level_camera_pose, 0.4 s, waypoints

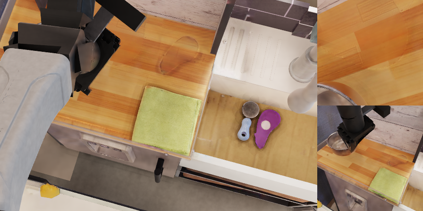R -135 689 226, 3 94 35, 79 19 -58, 5. Camera 769, 0 97 25, 100 0 0
R466672307503594535579519442005

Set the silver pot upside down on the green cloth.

R472666305523584549594494466000
